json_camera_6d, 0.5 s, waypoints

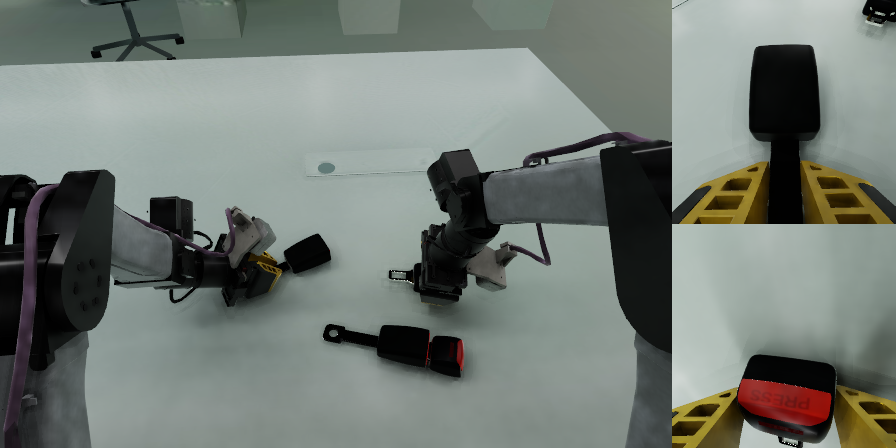R 153 86 698, -14 49 86, -12 85 -51, 52. L -107 76 719, 77 6 64, 47 63 -62, 19. Camera 575, 0 -71 -71
{"right": {"position": [0.153, 0.086, 0.698], "rotation": [0.983, 0.173, 0.059, -0.120, 0.854, -0.505], "gripper": 0.052}, "left": {"position": [-0.107, 0.076, 0.719], "rotation": [0.439, -0.777, -0.450, 0.469, 0.626, -0.623], "gripper": 0.019}}

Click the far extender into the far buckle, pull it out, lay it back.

{"right": {"position": [0.102, 0.021, 0.712], "rotation": [0.959, -0.055, 0.278, 0.192, 0.846, -0.497], "gripper": 0.011}, "left": {"position": [-0.107, 0.081, 0.722], "rotation": [0.444, -0.786, -0.430, 0.474, 0.613, -0.631], "gripper": 0.000}}
